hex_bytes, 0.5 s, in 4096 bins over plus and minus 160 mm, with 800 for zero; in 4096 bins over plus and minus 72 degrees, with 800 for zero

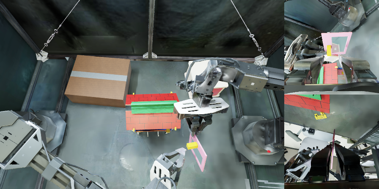R 154 537 118, -7 87 -49, 97 17 18, 3. L 107 528 49, 72 35 60, 0 87 -50, 31. Camera 792, -1 91 42, 100 1 0

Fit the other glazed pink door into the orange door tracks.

800800800800800800FFF7F78008007FB7FE7FE761
